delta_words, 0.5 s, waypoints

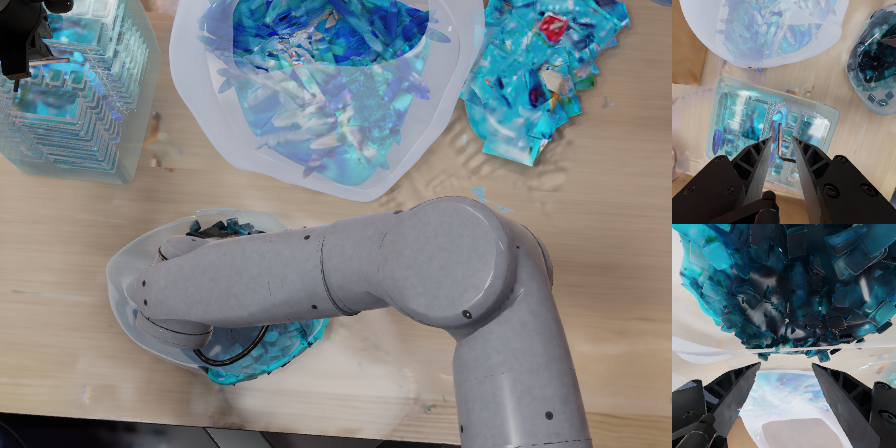R -99 1013 284, 20 88 43, -92 1 39, 60. L -345 844 486, 7 99 15, 14 14 -98, 23. Camera 1098, 0 95 30, 100 0 0

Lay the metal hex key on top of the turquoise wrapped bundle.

R right 1 up 110 near 1 tipnear 18 cw 1 tipleft 9 open 1 L right 1 up 27 near 5 tipaway 0 open 1
